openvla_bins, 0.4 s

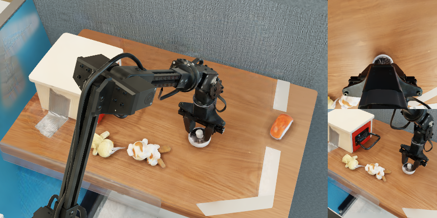R 73 43 966, 0 63 77, 85 40 -33, 35. Camera 811, 0 -63 -77

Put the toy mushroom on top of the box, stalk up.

129 128 129 129 127 127 35
